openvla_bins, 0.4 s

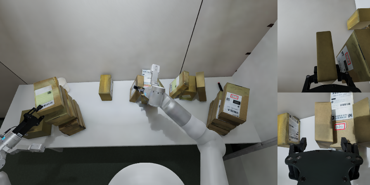R 22 -24 943, -22 -16 96, 95 19 25, 70. L -467 87 753, 46 -71 53, -1 59 81, 38. Camera 1030, -4 -50 -87

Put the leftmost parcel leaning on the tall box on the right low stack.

124 125 147 128 128 128 255 128 136 141 128 127 127 0
